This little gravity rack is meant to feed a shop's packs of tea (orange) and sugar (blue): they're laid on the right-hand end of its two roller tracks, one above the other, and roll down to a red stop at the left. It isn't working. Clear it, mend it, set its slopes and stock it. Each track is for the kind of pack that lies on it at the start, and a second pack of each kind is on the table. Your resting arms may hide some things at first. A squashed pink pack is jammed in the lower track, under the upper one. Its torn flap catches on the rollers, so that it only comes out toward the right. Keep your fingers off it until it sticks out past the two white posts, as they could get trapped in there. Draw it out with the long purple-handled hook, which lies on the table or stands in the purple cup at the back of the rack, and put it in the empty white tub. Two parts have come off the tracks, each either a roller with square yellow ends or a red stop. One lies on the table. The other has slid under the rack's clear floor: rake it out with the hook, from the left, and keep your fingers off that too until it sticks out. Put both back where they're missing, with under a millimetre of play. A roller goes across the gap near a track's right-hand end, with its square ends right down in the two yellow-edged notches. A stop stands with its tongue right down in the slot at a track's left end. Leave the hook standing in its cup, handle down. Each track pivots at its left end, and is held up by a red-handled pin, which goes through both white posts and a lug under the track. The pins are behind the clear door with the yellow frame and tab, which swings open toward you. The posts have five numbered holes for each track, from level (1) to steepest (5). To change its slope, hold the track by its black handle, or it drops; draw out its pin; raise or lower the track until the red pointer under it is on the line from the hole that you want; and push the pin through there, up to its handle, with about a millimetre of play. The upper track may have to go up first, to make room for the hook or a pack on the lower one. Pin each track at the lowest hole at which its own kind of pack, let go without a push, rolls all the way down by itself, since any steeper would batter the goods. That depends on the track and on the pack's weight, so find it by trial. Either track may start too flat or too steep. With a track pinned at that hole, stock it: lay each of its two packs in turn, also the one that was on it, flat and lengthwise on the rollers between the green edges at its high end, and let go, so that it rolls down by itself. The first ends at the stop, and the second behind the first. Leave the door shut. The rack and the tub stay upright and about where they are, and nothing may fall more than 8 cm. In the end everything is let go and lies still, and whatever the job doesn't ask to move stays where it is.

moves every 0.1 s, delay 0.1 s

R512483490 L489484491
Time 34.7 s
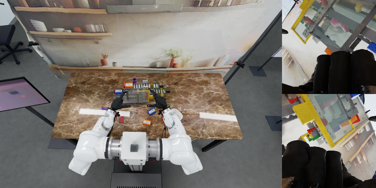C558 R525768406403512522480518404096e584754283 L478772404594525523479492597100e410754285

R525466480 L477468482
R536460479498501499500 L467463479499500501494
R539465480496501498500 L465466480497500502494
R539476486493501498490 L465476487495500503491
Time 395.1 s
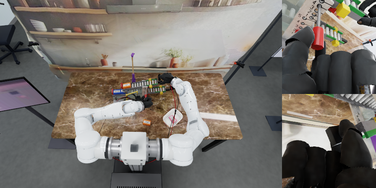C558 R544758443420560497504501400009e595734331 L516770413488542590597526501015e413730351

L498498522
L498499521
L498500514
L498500512
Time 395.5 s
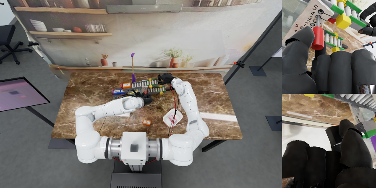C558 R544759443420560497504500400009e595735331 L515769421487542590597526502015e415728353

L498500512
L498500512
L499500509
L499500508
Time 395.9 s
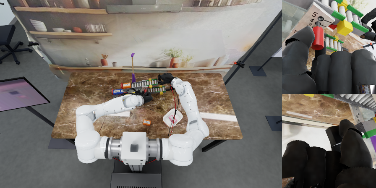C558 R544758443420560497504500400009e595735331 L515770425487542590597526502015e416727354

L499500508
L499500508
L499500508
L499500506
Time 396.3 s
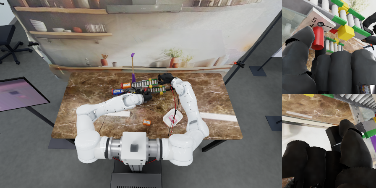C558 R544758443420560497504500400009e595735331 L515770427487542590597526502015e417727355

L499499503
L499499503
L499499503
L499499503
L499499502
L499499502
L498499502
L498499502
L499499502
L499499502
L499499502
L499499502
L498499502
R500500500500500500529 L499499502501500500525
R500500500500500500529 L499499502501500500525
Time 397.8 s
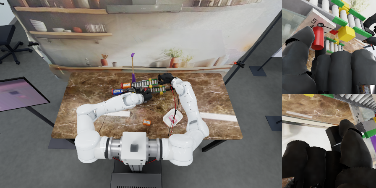C558 R544758443420560497504501400014e595735331 L515770428487542590597526502017e417726355

R500500500500500500517 L498499502501500500516
hold
L499502499
L499502499
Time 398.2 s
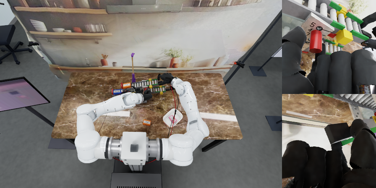C558 R544758443420560497504501400031e595734331 L515769429487541590597525502033e417726355

L499502499
R507496501 L501499491
R512492501 L502496486
R515490502 L503497484
R512492502 L502498486
R510494502 L501499488
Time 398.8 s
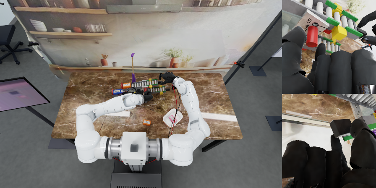C558 R548755443420559497505501400031e596733331 L516766425487540591597526503033e416726355

R509495501 L501500490
R508495501 L500501491
R508495501 L500500490
R508495501 L501500490
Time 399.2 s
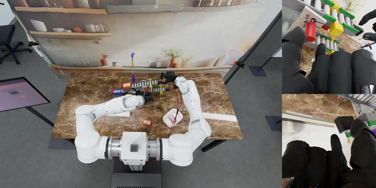C558 R551753443420559497505501400031e597732331 L516765422487540591597526503033e415727354

R507496501 L501501492
R504498501 L500503495
R502499501 L499503497
L499503497
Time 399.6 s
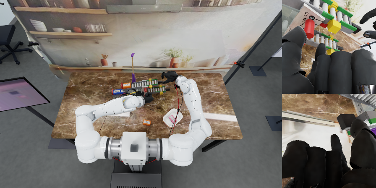C558 R552752443420560497504501400031e598732330 L516765420487541590597526502033e415728353

L499503497
L499503497
L499503498
L499503498
L499503498
L499503498
L500502498
L500502498
L500502498
L500502498
L500502498
L500502498
L500502499
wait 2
R512497491498504500505 L498502495497498496500
R524494483496509500505 L497502491495496492500
R528493478495510500500 L496501490495495490500
R515496485497505500500 L498501494497497493500
